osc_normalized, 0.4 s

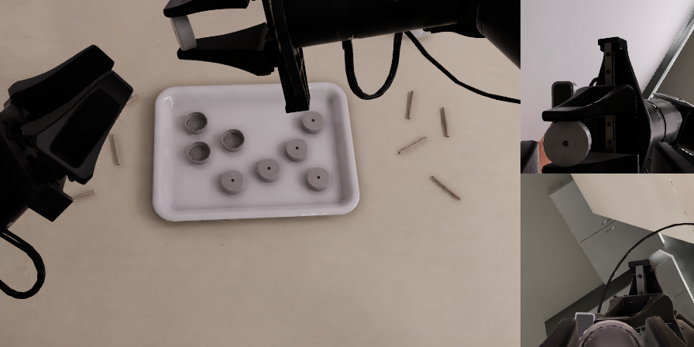R 301 56 326, -4 96 -28, -47 -27 -84, 28. L 245 116 334, 65 -68 35, -74 -45 50, 51. Camera 6 -1 696, 42 -1 -91, 4 -100 3

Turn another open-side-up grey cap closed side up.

[-0.026, 0.030, 0.039, 0.031, 0.022, -0.003, 0.65, 0.007, -0.014, 0.018, -0.001, 0.000, -0.005, -0.05]
